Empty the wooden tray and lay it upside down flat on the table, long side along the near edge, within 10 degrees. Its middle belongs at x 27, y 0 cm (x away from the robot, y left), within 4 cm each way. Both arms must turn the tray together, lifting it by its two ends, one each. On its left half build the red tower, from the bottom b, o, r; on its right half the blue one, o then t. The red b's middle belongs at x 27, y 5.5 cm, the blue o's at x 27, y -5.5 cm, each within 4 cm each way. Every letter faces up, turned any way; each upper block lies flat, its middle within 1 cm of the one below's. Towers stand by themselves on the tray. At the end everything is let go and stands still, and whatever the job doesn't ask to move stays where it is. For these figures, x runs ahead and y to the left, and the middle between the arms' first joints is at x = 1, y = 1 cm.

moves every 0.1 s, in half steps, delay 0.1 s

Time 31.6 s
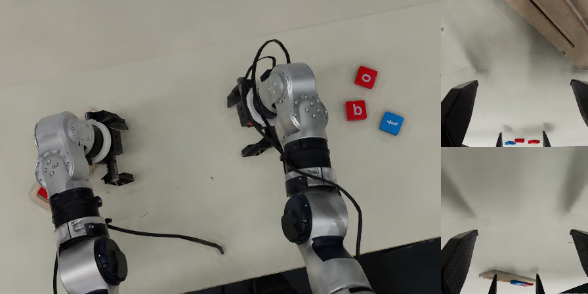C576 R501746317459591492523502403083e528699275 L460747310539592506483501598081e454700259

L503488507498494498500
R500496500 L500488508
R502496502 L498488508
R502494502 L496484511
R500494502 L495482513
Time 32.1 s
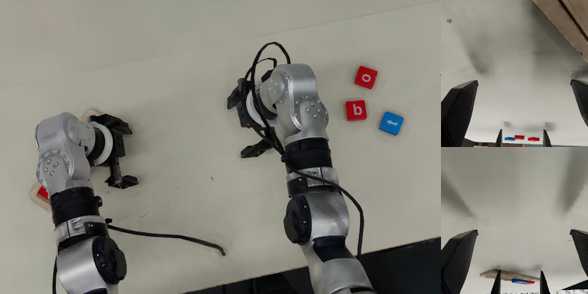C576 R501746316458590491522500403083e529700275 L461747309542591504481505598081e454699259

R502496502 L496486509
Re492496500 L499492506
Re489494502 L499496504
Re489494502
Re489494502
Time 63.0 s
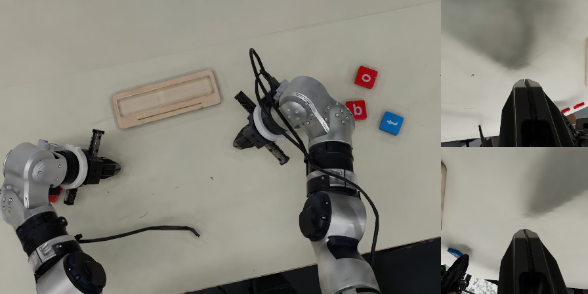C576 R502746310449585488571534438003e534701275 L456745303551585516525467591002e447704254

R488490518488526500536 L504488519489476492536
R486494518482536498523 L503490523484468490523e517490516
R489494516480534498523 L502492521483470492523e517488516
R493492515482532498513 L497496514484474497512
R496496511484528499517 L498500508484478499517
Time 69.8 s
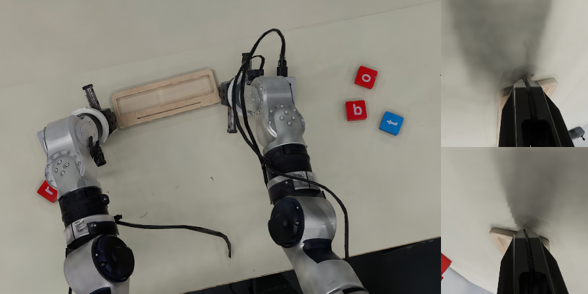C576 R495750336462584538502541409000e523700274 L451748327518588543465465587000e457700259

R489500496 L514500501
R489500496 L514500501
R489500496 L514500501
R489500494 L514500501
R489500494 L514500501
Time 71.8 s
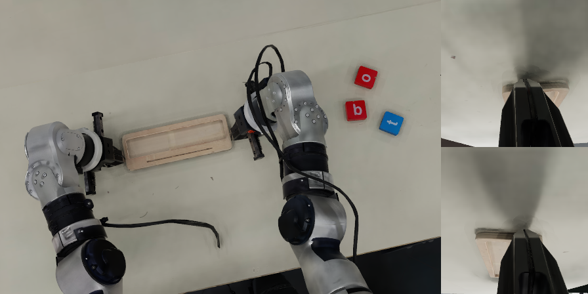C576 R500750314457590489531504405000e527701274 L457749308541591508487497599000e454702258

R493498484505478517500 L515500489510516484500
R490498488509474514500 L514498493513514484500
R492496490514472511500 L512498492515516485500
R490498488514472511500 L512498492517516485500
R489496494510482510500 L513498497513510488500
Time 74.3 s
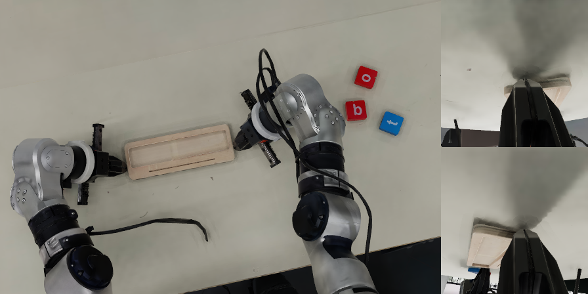C576 R502750310452586484554514417000e532701275 L458748305552585510501488599000e450703255

R489496502501502506500 L509498504
R489496504501502506500 L509500504
R486496507495516503500 L509500508494492501500
R486498509487528501500 L508500512486484507500
R485496511489526502500 L508500512489486506500
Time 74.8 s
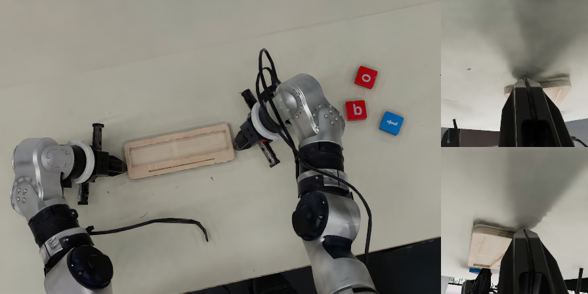C576 R502750311452587484551512415000e531701275 L458748305551585509499490599000e450703256

R489498506495514503500 L509498508495494503500
R493498505501502504500 L504500503
R499496506505498505500 L496498501
R504494503509488506500 L494496501509504496500
R509490506515482505500 L490492500514506493500
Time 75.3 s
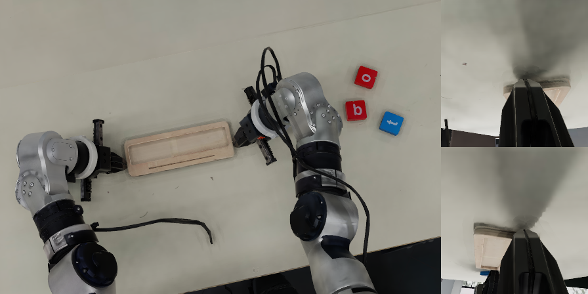C576 R501750312452587485546510412000e531701275 L458749306549587508496493600000e451702257

R501474516509494504500 L491474514511500494500
R492458527504508501500 L492456527504492499500
R492462529496518497519 L494460527498488502519
R494476521495520497519 L498474520493488503519
R491494512491522494535 L501490513491488504535
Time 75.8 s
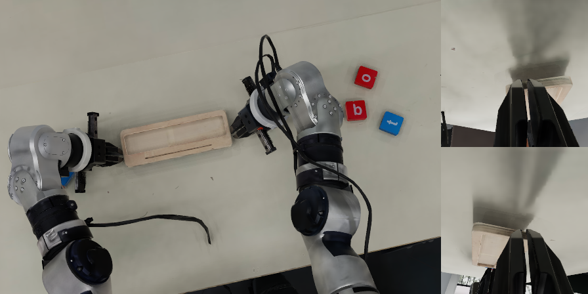C576 R501744315452587488548514414005e531698277 L457743308550586512496489599004e450700257

R490500510491524494524 L504496509491486504523
R488500510491526492535 L506498509489484504534
R484502507491528492524 L508498510489484506524
R485502503491528494534 L513504507487484505535
R493504496491528494524 L517506506489486506523
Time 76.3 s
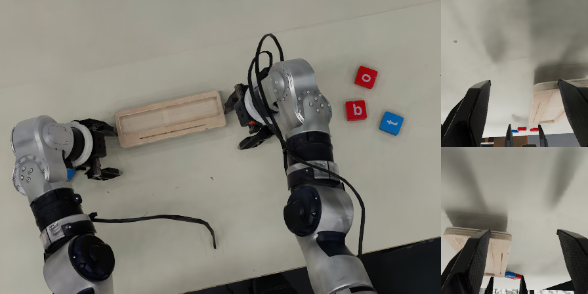C576 R500745317457590489533505406059e528696277 L455743310544589509486498599059e451698259

R495504495493518496513 L515502507493490503513
R495500495496510499500 L511496508
R495498497 L509494508
R495496497 L507492507
R495496497 L509492506
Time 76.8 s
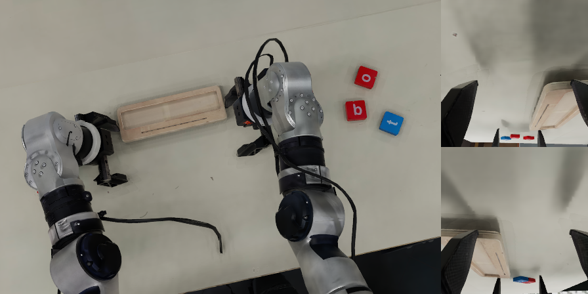C576 R500746317459591491521499402082e526698276 L457745310541591506479503598081e453697260

R495496497 L505492507
R495496497 L505494505
R495496497 L505496503
R494496499 L505494503
R494506499 L507504504504500501500
R492514498 L509514504
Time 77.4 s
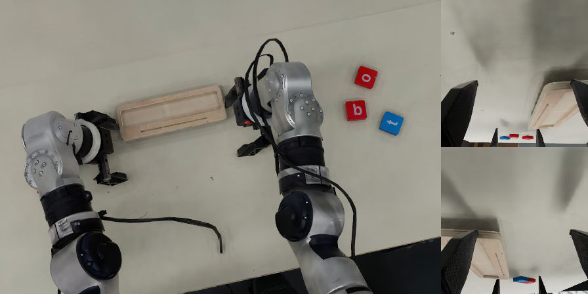C576 R500746317459591490521499402082e526698276 L457745310541591507479502598081e453697260

R492520500 L510522502506500501500
R488522498e507492506 L510524502
R489512492500498502494 L508514500502502498494
R490504490500496502494 L507504493498504498494
R495496487497496504482 L511498488497504495482
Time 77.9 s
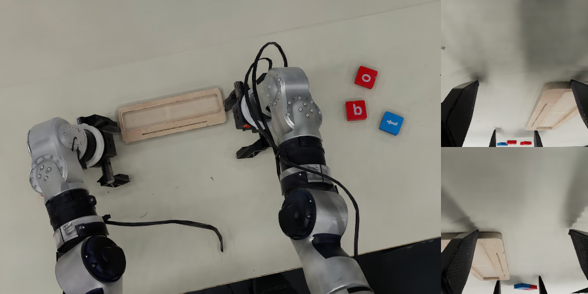C576 R500750316460591491520500402079e527698276 L457749310539592510477500597078e454700259

R498496481493496503485 L514496482497504495485
R498494479489494504476 L512496480493508493476
R499494477485492503483 L512494480490510490483
R497498477490486510484 L512496480495512487483
R498500481496484518492 L511498484500512488491
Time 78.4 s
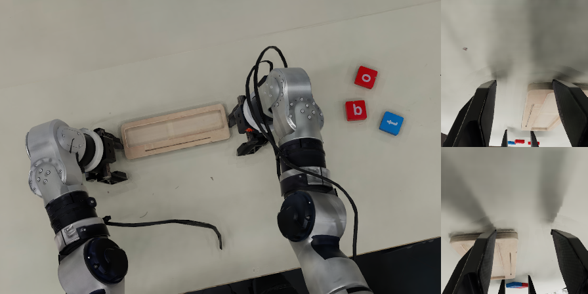C576 R501749313460590484524493403047e527699275 L457749307542591503481505598046e454701258

R497500487503482523488 L511498488507514487489
R495500487505482526492 L511498488507512487492
R494498489508480522494 L511500488511514486494
R494498489511478517500 L510502490513516484500
R491498492508486512500 L509500494511512488500
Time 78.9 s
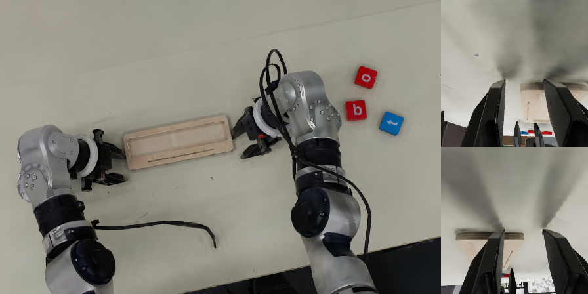C576 R502750310453586479538499407033e531699276 L458749304549587502491503600032e451700257

R491498494505494507500 L511498498506506491500
R493498496 L510498502503502495500
R492496498 L510498502
R490496498 L510500502
R490498498 L510500500
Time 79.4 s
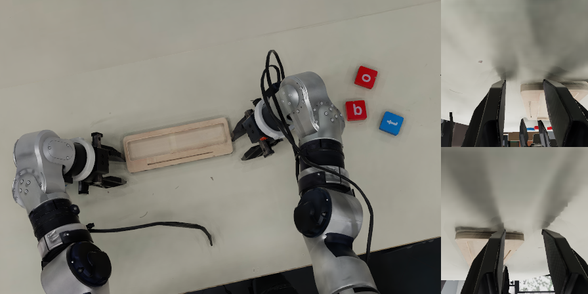C576 R503750310452585479542501409033e532700276 L457749303551586502495500600032e450701257

R490498498 L510500500
R490498498 L510498502
R490496498 L510498502
R490496498 L510498502
R491498496504494509500 L513500499506502489500
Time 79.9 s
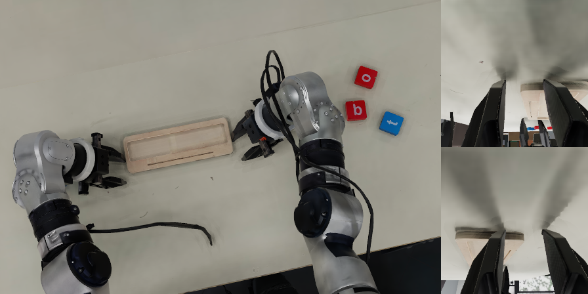C576 R503750309452585479542501409033e532700276 L457749303551586502495501600032e449701256

R489498494509488514500 L516502493511506484500
R489498494509490514500 L516500493511506486500
R489498496506494509500 L515500495506504491500
R489498496503498507500 L515502495503502495500
R489498496 L515502495501500494500
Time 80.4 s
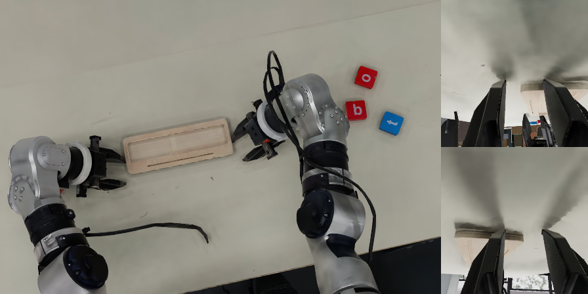C576 R503750309449584480547507412033e533701275 L457748303554584505497496600031e448702256

R489498496 L515500497
R487498495 L517500497
R487498495 L515500497
R487498495 L515502497
R487498495 L515502497
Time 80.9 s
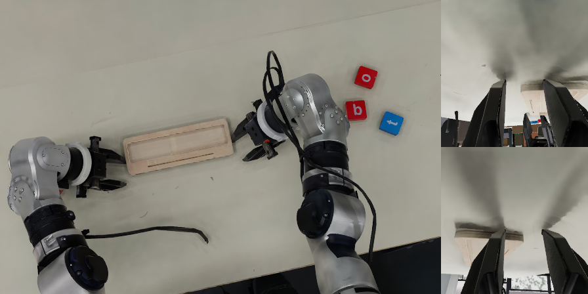C576 R503750309450584480547507412032e533701275 L457748302555583505498496600031e448702255

R496498499509490508500 L504502499510502492500
R505498503519480508500 L496502499518506491500
R511496506521480508500 L488500500517504495500
R514496509515488505500 L482500498511500498500
R512494513507500504500 L481498502504494501500
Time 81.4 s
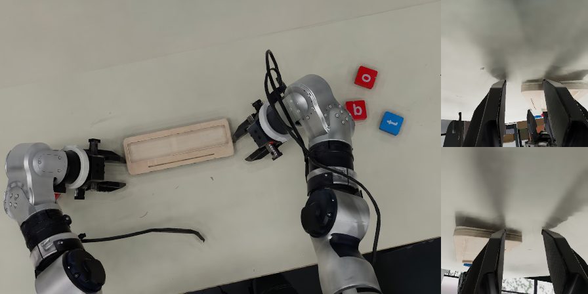C576 R504749309449584481556516419032e534700276 L457748302557581509502488599031e447703254

R513492515504506501500 L481496504500492502500
R514494513502506498500 L481496504500492502500
R514496511502506498500 L481498502500492502500
R509484526501516496500 L480486516499488506500
R504470542501524494500 L481472533498482508500
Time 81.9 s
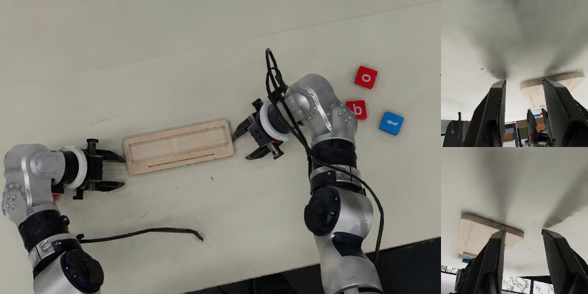C576 R504748310448584483557519420032e535699276 L457747303558581510501487599031e447703254

R500476541495532493514 L483476531492480511514
R504492529492532490514 L486490520488480510514
R510502520490528490508 L484502509488482510509
R507504516490530490520 L486504507487482512520
R505504515488536487519e477512493 L488504510485480513519
